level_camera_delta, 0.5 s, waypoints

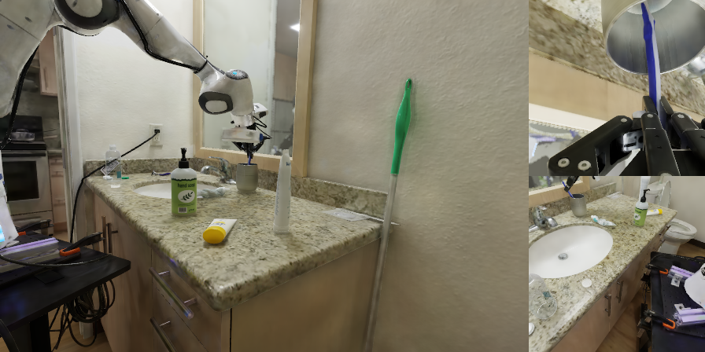R -54 79 1081, 11 78 61, -97 -4 22, 9. Camera 221, 1 15 99, 100 -4 0

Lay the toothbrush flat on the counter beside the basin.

R501381513499500500491
